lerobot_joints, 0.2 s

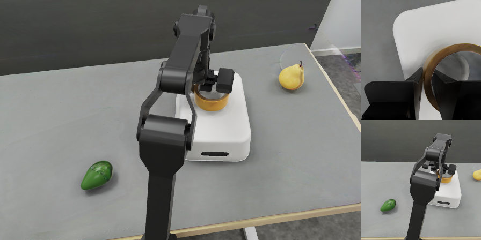R joints -41 120 109 -66 0 0, 348 -301 118, 17 -15 -97, -66 -76 1, 9. Camera -116 0 709, 53 -29 -79, -49 -87 -1
{"j1.pos": -40.8, "j2.pos": 120.5, "j3.pos": 109.5, "j4.pos": -65.8, "j5.pos": 0.3, "j6.pos": 0.1, "grip.pos": 11}

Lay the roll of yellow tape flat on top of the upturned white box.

{"j1.pos": -40.8, "j2.pos": 120.6, "j3.pos": 107.9, "j4.pos": -64.2, "j5.pos": 0.4, "j6.pos": -0.3, "grip.pos": 40}
